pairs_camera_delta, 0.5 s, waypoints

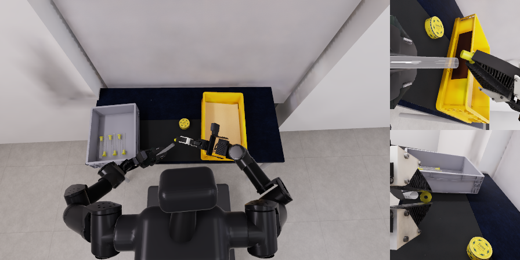R -93 56 1279, -75 -13 64, 61 24 76, 23. L -188 128 1319, 76 -33 56, 50 84 -19, 18. Camera 1385, 1 -39 -92

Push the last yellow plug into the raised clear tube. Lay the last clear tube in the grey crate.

R: position x=-10 y=+19 z=-6 rotation rx=+0.0 ry=+0.4 rz=-0.2 grip=-14 | L: position x=+0 y=+0 z=+0 rotation rx=+0.1 ry=+0.0 rz=-0.1 grip=-13
